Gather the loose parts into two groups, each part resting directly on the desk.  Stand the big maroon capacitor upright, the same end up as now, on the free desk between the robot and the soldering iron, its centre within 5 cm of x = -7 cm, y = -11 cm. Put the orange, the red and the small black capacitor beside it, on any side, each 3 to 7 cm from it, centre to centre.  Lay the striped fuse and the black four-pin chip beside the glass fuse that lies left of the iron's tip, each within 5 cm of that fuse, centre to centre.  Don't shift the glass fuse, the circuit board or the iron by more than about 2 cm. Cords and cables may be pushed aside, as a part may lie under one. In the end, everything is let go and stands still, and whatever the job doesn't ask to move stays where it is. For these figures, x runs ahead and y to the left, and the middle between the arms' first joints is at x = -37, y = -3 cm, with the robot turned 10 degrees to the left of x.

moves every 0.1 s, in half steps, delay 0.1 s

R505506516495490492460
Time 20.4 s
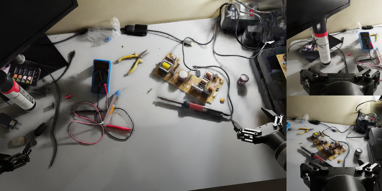C571 R574711311471560575593501536102e586669168 L402708292510558581599504485102e419659144

R512514533489480483460
R514514547486474477463
R514518547486474477482e635472595
R514516549486474477493e660416605
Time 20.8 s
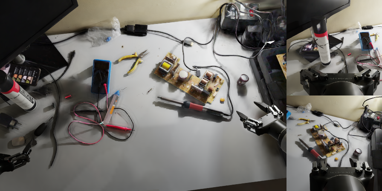C571 R576714319469570564586493550058e605665182 L402708292510558581599504485102e419659144

R517522543484474477500
R519526540482472475500
R521524542484474475500e600386634
R521524544484474475500
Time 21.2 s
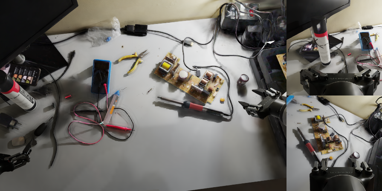C571 R579718328471581550574486566056e629646206 L402708292510558581599504485102e419659144

R519524544484474475500
R521520546484476475500
R523518546484474477500e519374650
R525520546486474475500e496362656
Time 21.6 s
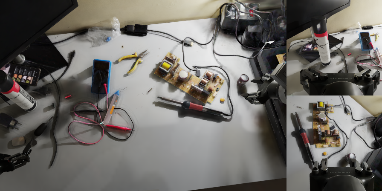C571 R582721336476590536558484580056e637625234 L402708292510558581599504485102e419659144

R523528544484474473500
R527528538484476473500
R523530538486476475500
R515522519489484485500
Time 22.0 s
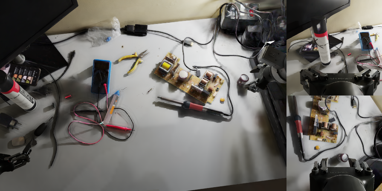C571 R585727344487597522540484590056e632604261 L402708292510558581599504485102e419659144

R511518517491488487500
R509522517491486487500
R506520521493484487500e448466574
R507514515495490490500e458470553
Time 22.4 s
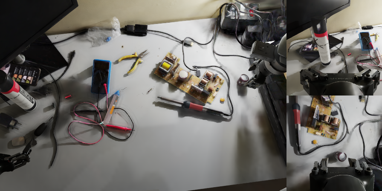C571 R586731347493598516530487595056e624599275 L402708292510558581599504485102e419659144

R511512509495492490500
R508514507495494492500
R506514506496494494500
R504512506496494496500
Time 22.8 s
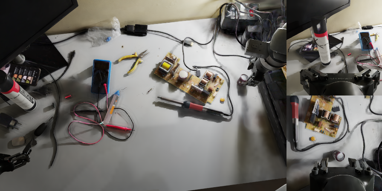C571 R588733349498599513524488596056e618595283 L402708292510558581599504485102e419659144

R502510506496494496500e469486532
R501510508496494494500e465484533
R508508507497494492500
R506506502
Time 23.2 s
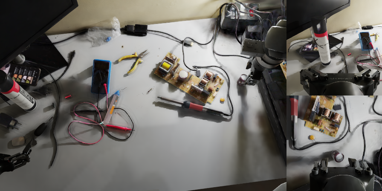C571 R588735350501599510520490597056e614594287 L402708292510558581599504485102e419659144

R504504498
R502502498
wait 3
R500516502
R500528502
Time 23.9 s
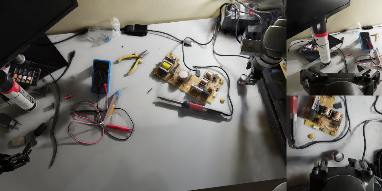C571 R588737350502600509519490598056e612595289 L402708292510558581599504485102e419659144

R498528502
R496520506
R496516506
R496514506
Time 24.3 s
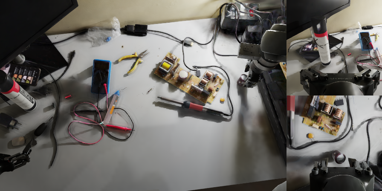C571 R588742350502600509519491598056e611598291 L402708292510558581599504485102e419659144

R498512506
R498510506e489498511
R498510506e487498511
R500512502
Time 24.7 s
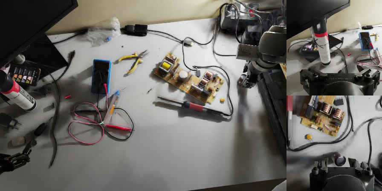C571 R588744351502600509519490598056e610599293 L402708292510558581599504485102e419659144

R500508502
R500504500502500502460
R500500504502500502460
R500498500500500500460
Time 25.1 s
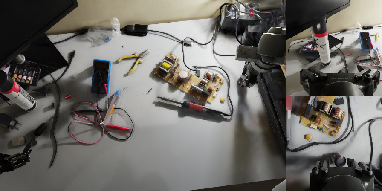C571 R588745351501599510519490598038e609599294 L402708292510558581599504485102e419659144

R500500500500500500463
R500500500500500500463
R500500500500500500463
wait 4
R496476498
R494452496
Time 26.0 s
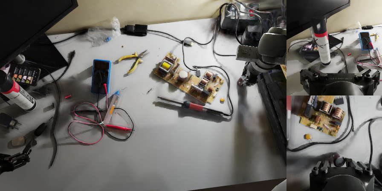C571 R588744350502600509519490598037e610597292 L402708292510558581599504485102e419659144

R469432482500504500490
R449428464500506500490
R431454455
R433482455502502502490e486470499
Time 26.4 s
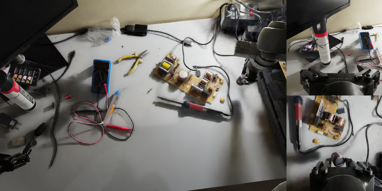C571 R580732346503599510522490597037e611590289 L402708292510558581599504485102e419659144

R434496451e475474512
R460496467
R461500465498500500490
R451500462e469482518
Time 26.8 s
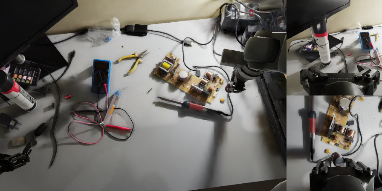C571 R571731338503599510524489596037e607586290 L402708292510558581599504485102e419659144

R431500453498502502490e458476525
R458498469
R460500467
R447500464502502500490e462484521
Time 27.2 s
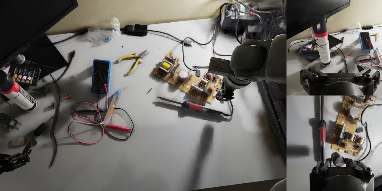C571 R562731332503599510526490596037e602584293 L402708292510558581599504485102e419659144

R432502451e448480528
R459500465
R458500467498500500490
R447500462e450488524
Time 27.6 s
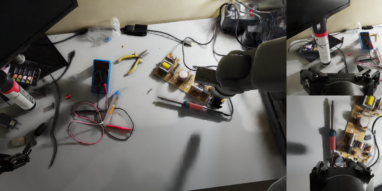C571 R552732325503599510528489595037e595581297 L402708292510558581599504485102e419659144

R433500453e433482531
R460500467500498498490
R458500467
R447500460500502500490e436488523
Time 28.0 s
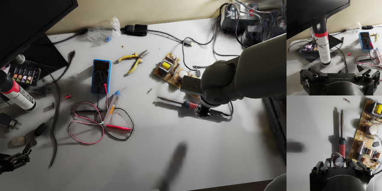C571 R542732318503599511529489595037e585580301 L402708292510558581599504485102e419659144

R434500451e416482526
R460500469
R458506469498500500490
R449512462e440508521
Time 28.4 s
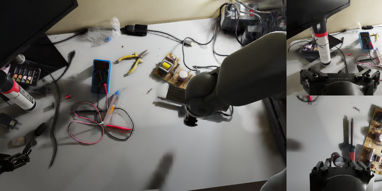C571 R533732311503599510531490595037e574579305 L402708292510558581599504485102e419659144

R439512455500500502490e436512523
R460508469
R474520478
R481530487500502500490
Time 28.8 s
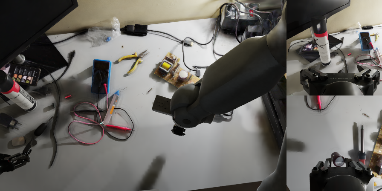C571 R524735304503599510531490594037e566582309 L402708292510558581599504485102e419659144

R483532487
R485526491e501538516
R486520495e507534513
R490512497
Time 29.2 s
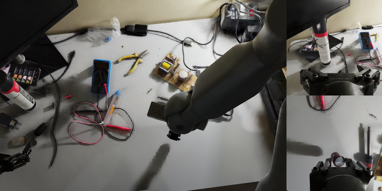C571 R522741302503599510532490594037e564588312 L402708292510558581599504485102e419659144

R494510500
R496512502
R496512502
R496512502e510520505
